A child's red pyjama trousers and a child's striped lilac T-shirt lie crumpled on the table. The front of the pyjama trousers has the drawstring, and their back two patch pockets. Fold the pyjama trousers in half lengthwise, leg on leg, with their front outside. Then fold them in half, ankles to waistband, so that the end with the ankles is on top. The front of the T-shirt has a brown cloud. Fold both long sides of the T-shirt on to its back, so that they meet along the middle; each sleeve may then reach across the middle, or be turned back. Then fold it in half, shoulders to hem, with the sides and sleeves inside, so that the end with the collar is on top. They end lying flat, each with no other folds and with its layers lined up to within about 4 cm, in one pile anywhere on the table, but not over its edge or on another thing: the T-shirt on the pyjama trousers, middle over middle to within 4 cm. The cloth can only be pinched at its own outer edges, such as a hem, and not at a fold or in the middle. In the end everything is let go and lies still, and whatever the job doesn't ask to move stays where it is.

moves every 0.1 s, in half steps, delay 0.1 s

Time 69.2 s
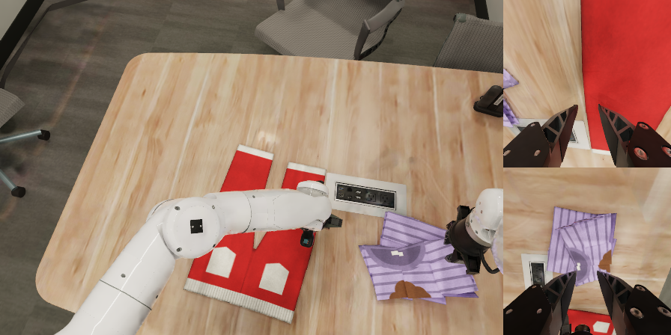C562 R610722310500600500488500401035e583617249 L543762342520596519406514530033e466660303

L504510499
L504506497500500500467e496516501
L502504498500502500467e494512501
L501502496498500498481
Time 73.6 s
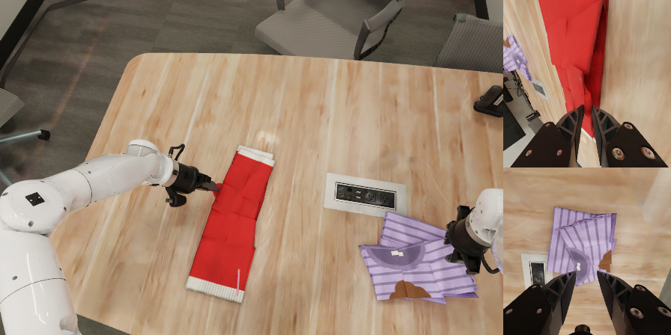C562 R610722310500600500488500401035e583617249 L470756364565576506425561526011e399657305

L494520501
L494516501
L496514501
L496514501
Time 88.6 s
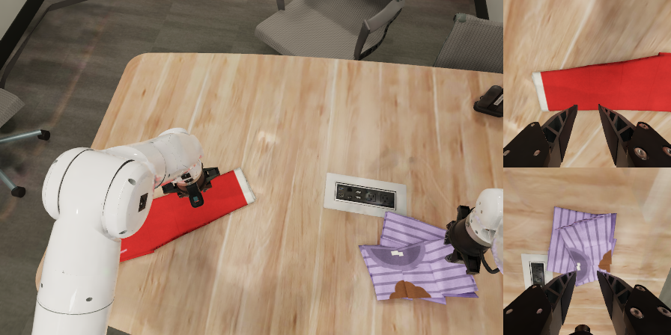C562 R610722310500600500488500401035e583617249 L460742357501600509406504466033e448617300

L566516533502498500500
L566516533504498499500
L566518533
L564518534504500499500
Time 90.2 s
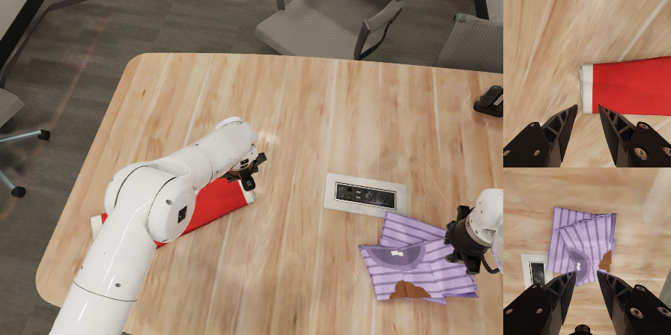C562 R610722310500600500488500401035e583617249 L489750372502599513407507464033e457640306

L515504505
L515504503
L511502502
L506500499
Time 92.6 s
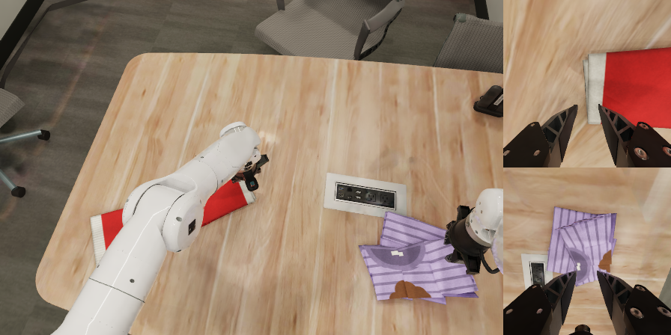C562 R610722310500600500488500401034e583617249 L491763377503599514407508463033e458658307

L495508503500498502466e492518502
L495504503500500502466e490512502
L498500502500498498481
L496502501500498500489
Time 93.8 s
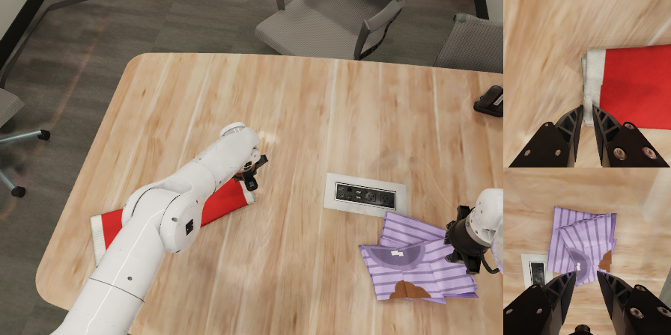C562 R610722310500600500488500401034e583617249 L490763377502599513407507463012e456658307

L461382492
L455392481500502502490
L448400478502504498490
L442404477503502495490
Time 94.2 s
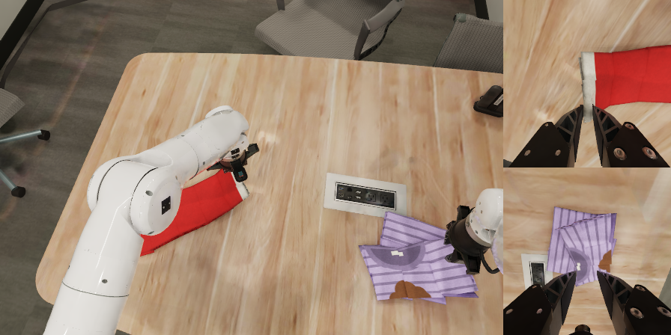C562 R610722310500600500488500401034e583617249 L483742375503599514407508464012e450634307

L438428476502500491490e432414478
L444446477504502489490e428434478
L448456476503500487490
L448456478503500487490
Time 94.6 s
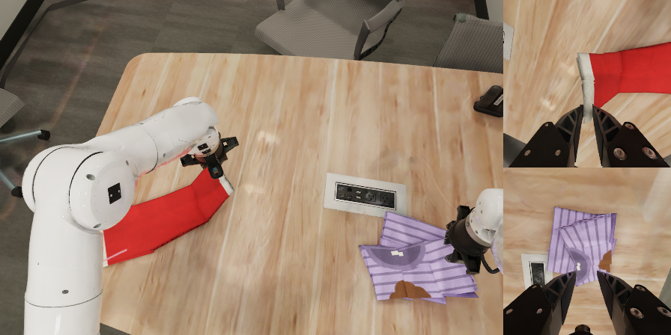C562 R610722310500600500488500401034e583617249 L472727370510598517407515466012e438616302

L443458481505500487490
L443458479505500487490
L442462475505500485490
L440466476506500480490
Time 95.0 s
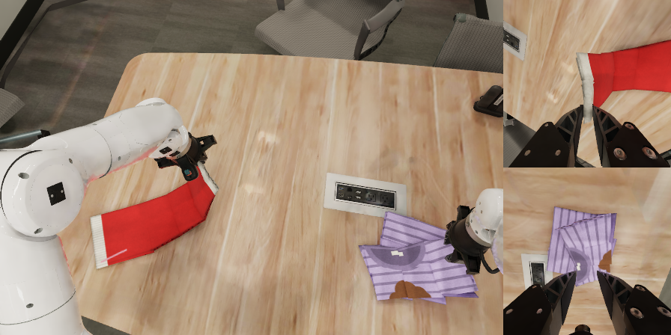C562 R610722310500600500488500401034e583617249 L461718367520596521409526467012e424607295

L435478475507500476490
L433484473508500472490
L433488471508500470490
L431488472510498469490
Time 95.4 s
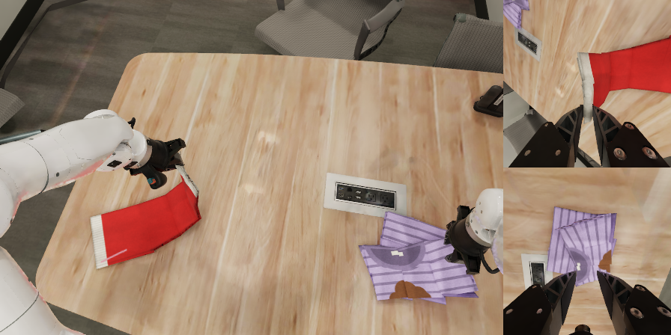C562 R610722310500600500488500401034e583617249 L449713362537589527415544471012e406605287

L431492474510498469490
L433494473508500470490
L431502474507500474490
L432510476506498478490
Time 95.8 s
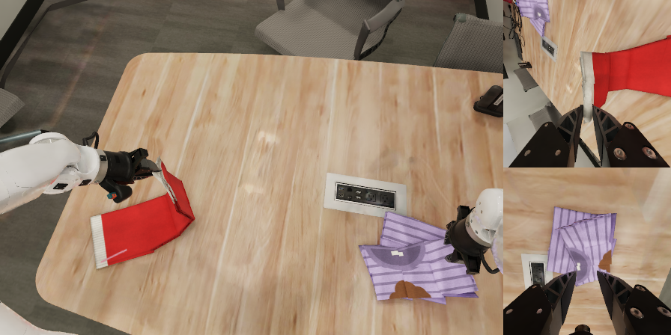C562 R610722310500600500488500401034e583617249 L436711356556577532426563476012e387610277

L432518476506498480490
L432522478506498480490
L432524478504498481490
L430524478505498483490
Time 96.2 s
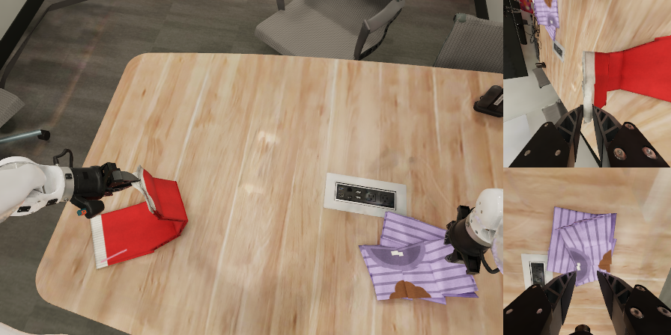C562 R610722310500600500488500401034e583617249 L423714351567566535437575480012e375619270

L430528480505498485490
L432534479503500487490
L436540479501500494490
L437544481
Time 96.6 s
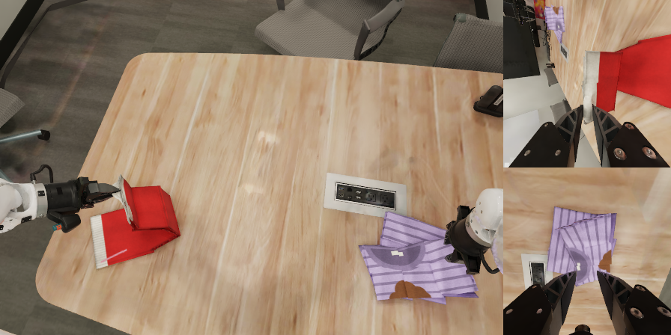C562 R610722310500600500488500401034e583617249 L411720346574557537445582484012e369628266

L441546480
L441548480
L444552479498500500490
L447556481
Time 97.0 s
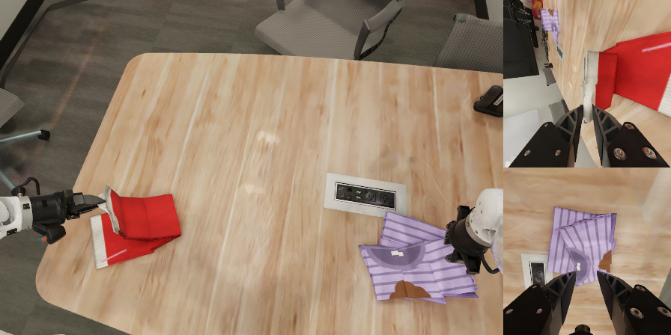C562 R610722310500600500488500401034e583617249 L400728342574557536445582484012e366636265

L454558485500500502490
L456560487500502502490
L461562488
L462560494
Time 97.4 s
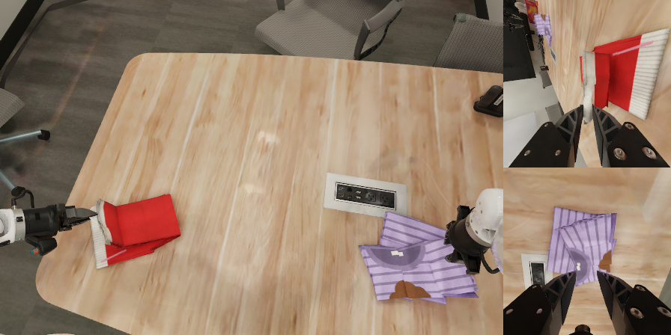C562 R610722310500600500488500401034e583617249 L391740338574558534444581485012e363649262

L477536499
L491508504502498498523
L495498503500500500523
L494500501500498500517
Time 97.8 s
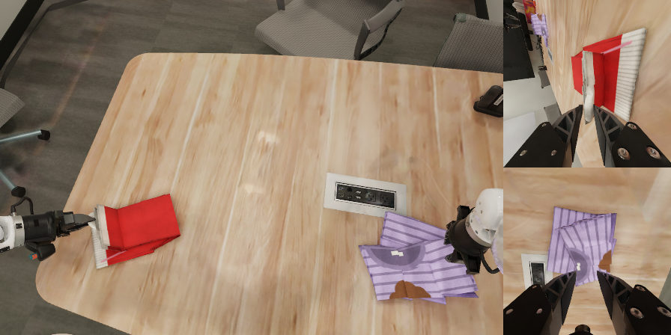C562 R610722310500600500488500401034e583617249 L388746337575557535445582485024e361661257

L496502501
L496504499
hold
hold
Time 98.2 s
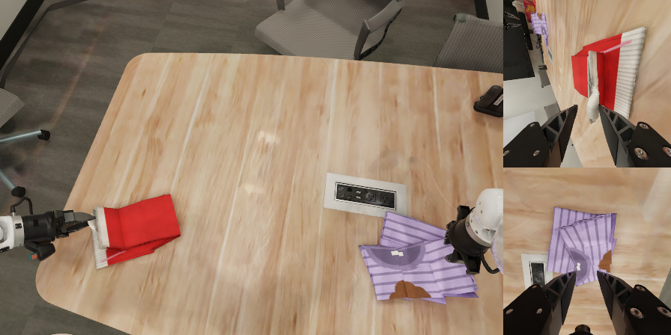C562 R610722310500600500488500401034e583617249 L388746338575557535445582485033e361660257

L482480492
L466460485
L457454478
L456456475
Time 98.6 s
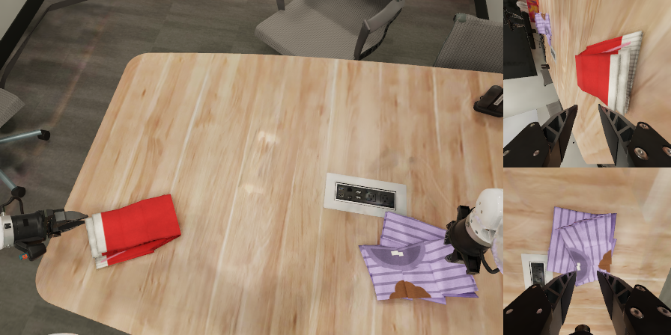C562 R610722310500600500488500401034e583617249 L384740336575555536446583485033e362653260

L472478483
L489496494
hold
hold
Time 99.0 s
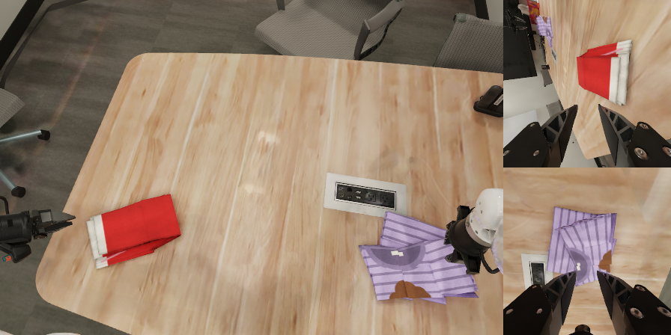C562 R610722310500600500488500401034e583617249 L379736334575557535445582484033e364645264

hold
hold
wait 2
R509504502497502495500e497502507
R528514506490504482500e488508531
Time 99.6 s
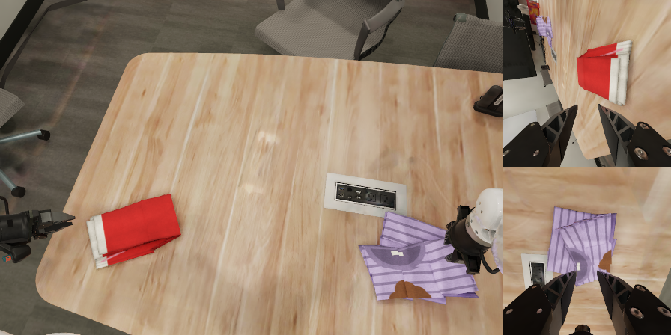C562 R610722310501600499487499401034e582618250 L379736334574557535445582484033e364645264

R546528517482506465500e474520563
R551540530480506451500e463538585
R542550542480504445500e453556598
R519560551483500446500e445574597
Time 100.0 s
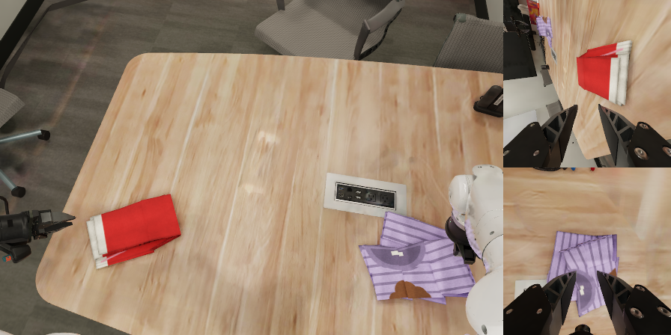C562 R620728315529595487481492402034e576623263 L379736334574557535445582484033e364645264

R495568554486498452500e443586590
R473570549491498459500e446588573
R467562536496496470500e455574550
R474542520499496484500e471548527
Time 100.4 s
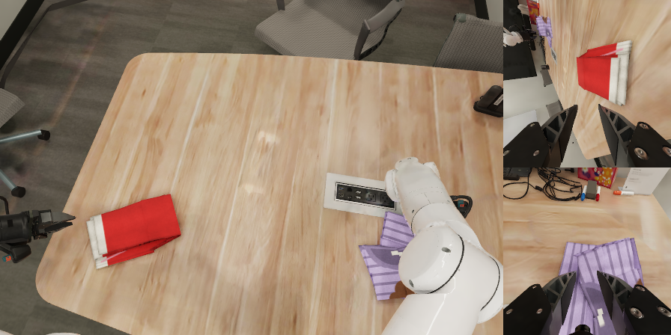C562 R618741325559579480479491403034e566638279 L379736334574557535445582484033e364645264

R489518506e490520510
R501504504
R502500502
hold
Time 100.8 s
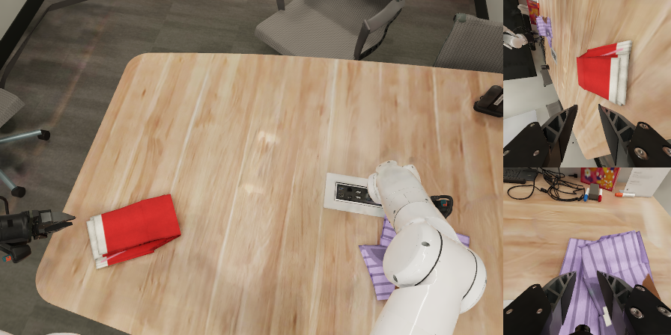C562 R616744327563576481480492402034e563643282 L379736334574557535445582484033e364645264

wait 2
R505508497498498502500
R511514496499494504500
R513516495501494504500
R511514496501494504500
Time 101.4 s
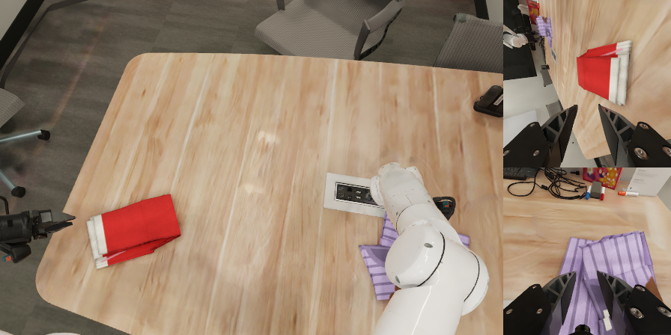C562 R617746327562577482482492402034e564643281 L379736334574557535445582484033e364645264

R511514496501494504500
R511514494501496504500
R509512494499496504500
R507510496
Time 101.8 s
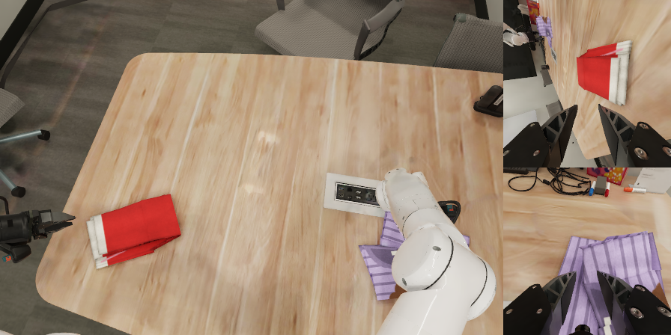C562 R619749326560579485486492401034e566644280 L379736334574557535445582484033e364645264

R505506497
R506506499500498500495
R508506498500498500495
R507508496
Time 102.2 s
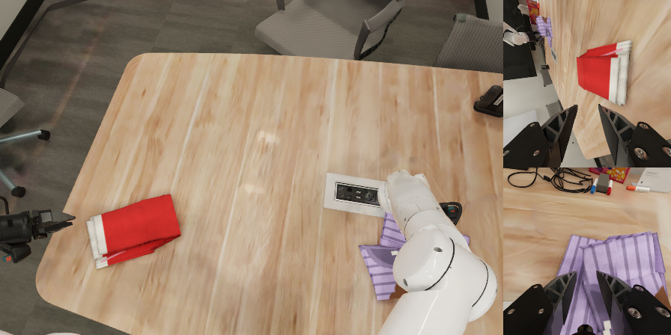C562 R620750326559579486488492401032e567645280 L379736334574557535445582484033e364645264

R507506496
R508506498
R508506498
R506506499
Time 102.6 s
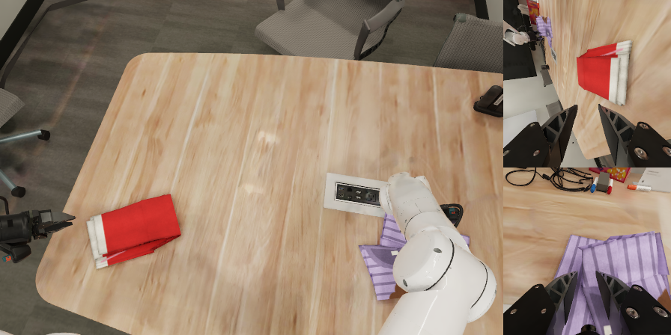C562 R621751325559579486488492401030e567646279 L379736334574557535445582484033e364645264

R506506499
R506506499
R506506499
R508506498500498502500
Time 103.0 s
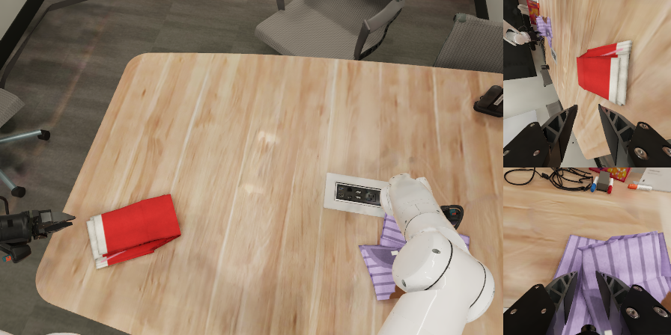C562 R622753325559579486488491401030e567647279 L379736334574557535445582484033e364645264

R508506498
R506504499
R502502500500500500470
R500500500500500500470
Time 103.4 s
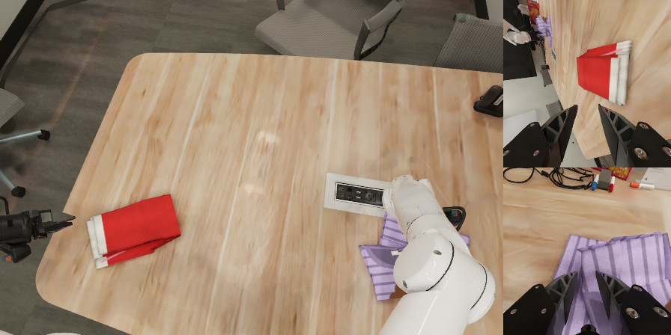C562 R623754325559580487489491401023e568648279 L379736334574557535445582484033e364645264

R500500500500500500484
R500500500500500500489
R500500500500500500489
R500500500500500500489
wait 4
R496492509502500500490e498496500
R482468532509500502490e494480501
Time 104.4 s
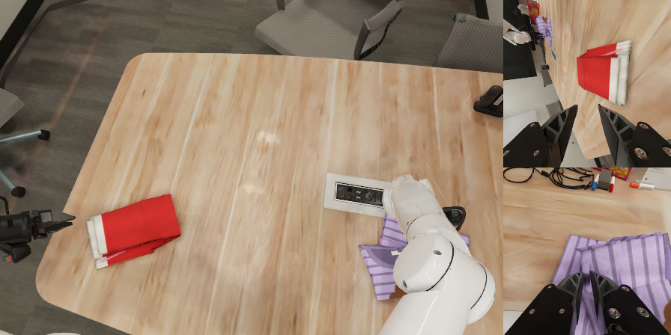C562 R623754325559580487489492401012e568647279 L379736334574557535445582484033e364645264

R463434565515500505490e488456502
R442396594524502507490e482436500
R425364608528500508490e476418495
R410332615533498511490e472402485
